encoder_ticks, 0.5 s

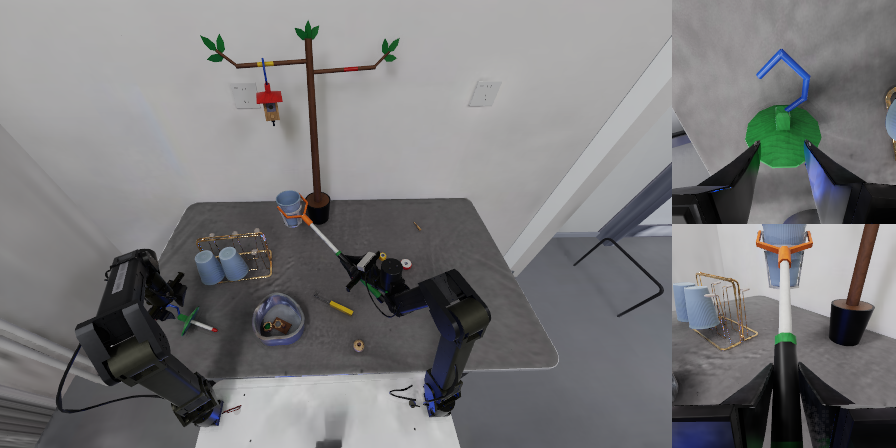R joints 20 101 34 60 -27 -5, 393 -78 142, 66 73 -15, 74 -67 0, 20. L joints 31 91 71 -68 0 -44, 246 445 113, 0 1 -100, 97 -26 -1, 38. Camera -125 -22 880, 68 -3 -73, -4 -100 1
2280,3192,2437,2728,1744,1992,20,2399,3089,2861,1272,2052,1547,38

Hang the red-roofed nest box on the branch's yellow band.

2196,3131,2351,2614,1607,1894,0,2399,3089,2861,1272,2052,1548,40
